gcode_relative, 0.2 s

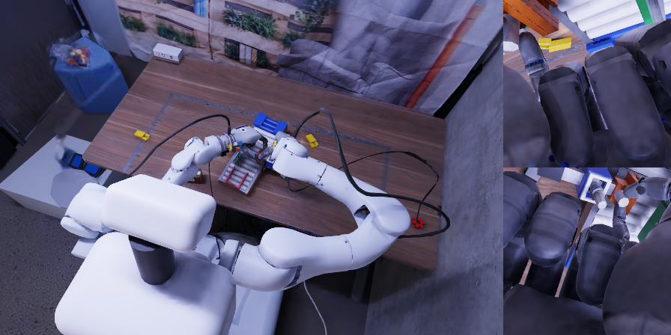R 474 -70 208, -14 34 -93, -89 36 27, 62, tips -58 -128 242, -53 -202 242, -19 -136 143, 4 -133 146, 21 -137 140. L 526 -33 112, 10 -30 -95, 99 -10 13, 9, tips -76 156 213, -76 175 214, -35 142 113, -14 142 110, 7 145 107. Camera -170 -242 1221, 48 18 -86, 34 -94 0

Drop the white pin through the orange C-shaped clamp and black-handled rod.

T1 G91 G1 X0.0 Y0.0 Z0.0 A0.0 B0.0 C0.0 S63.6
T2 G91 G1 X0.0 Y0.1 Z-1.3 A0.0 B0.0 C0.0 S23.5
T2 M100 (thumb) -3.0 -5.1 2.0
T2 M100 (index) -1.5 3.5 1.1
